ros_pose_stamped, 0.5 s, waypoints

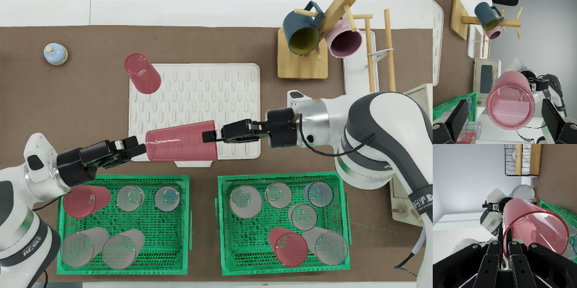R 526 -11 329, -11 99 -11, -2 -11 -99, 7. L 517 130 280, 34 -94 -6, 5 -4 100, 87. Camera 453 -16 879, 11 -2 -99, -1 -100 2
right_pose: {position: {x: 0.5259, y: -0.0114, z: 0.3294}, orientation: {x: -0.745, y: -0.029, z: 0.045, w: 0.665}}
right_gripper: {position: 0.0067}
left_pose: {position: {x: 0.5175, y: 0.1303, z: 0.2802}, orientation: {x: 0.714, y: 0.137, z: 0.108, w: 0.678}}
left_gripper: {position: 0.0873}

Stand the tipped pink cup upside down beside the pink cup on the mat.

right_pose: {position: {x: 0.5332, y: -0.0127, z: 0.3395}, orientation: {x: -0.732, y: -0.029, z: 0.026, w: 0.680}}
right_gripper: {position: 0.0000}
left_pose: {position: {x: 0.5260, y: 0.1285, z: 0.3011}, orientation: {x: 0.696, y: 0.126, z: 0.126, w: 0.696}}
left_gripper: {position: 0.0872}
